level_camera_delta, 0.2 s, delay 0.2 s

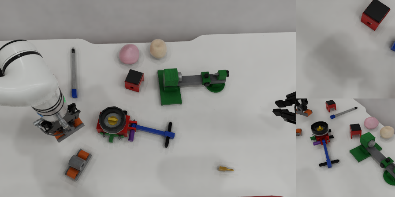R 297 606 278, -61 75 27, 41 0 91, 17. L -203 681 270, -9 99 13, 80 -1 60, 28. Camera 796, 0 90 45, 100 0 0

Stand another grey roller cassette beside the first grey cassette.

R500500500500500500499 L536500449499478501472
